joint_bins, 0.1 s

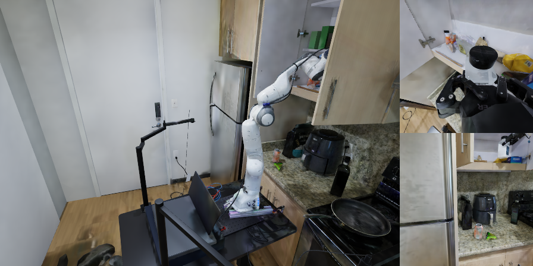R joints -39 -14 18 -74 45 107 137, 567 -3 787, 78 40 -49, 46 -89 0, 73. Camera -820 -911 1013, 38 83 -41, 91 -41 0

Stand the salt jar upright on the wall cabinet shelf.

129 136 134 136 117 132 136 97
